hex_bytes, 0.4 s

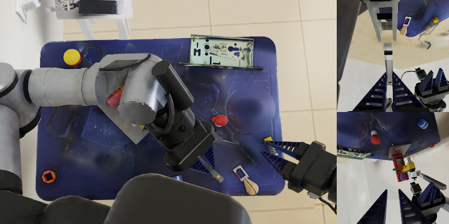R 221 937 92, -73 52 44, -61 -20 -77, 24. L 90 921 45, 46 77 -45, 70 0 71, 12. Camera 1166, 0 98 18, 100 0 0

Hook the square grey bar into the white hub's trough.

800800800800800800C3E8218087D27B77F47EAFFF
